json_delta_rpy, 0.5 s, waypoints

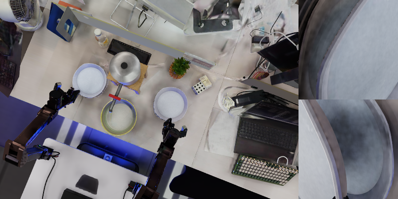R 442 -306 81, 66 17 -73, -71 -17 -68, 3. L 407 241 74, 65 -26 -71, 66 -26 70, 3. Camera 426 -190 1514, 6 2 -100, 36 -93 0

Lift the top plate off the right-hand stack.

{"right": {"position": {"x": 1.0, "y": 0.0, "z": 3.2}, "rotation": {"roll": 0.0, "pitch": -1.2, "yaw": 0.1}, "grip": 0.00}, "left": {"position": {"x": -0.5, "y": 0.4, "z": -5.7}, "rotation": {"roll": 0.0, "pitch": 0.4, "yaw": -0.2}, "grip": 0.00}}
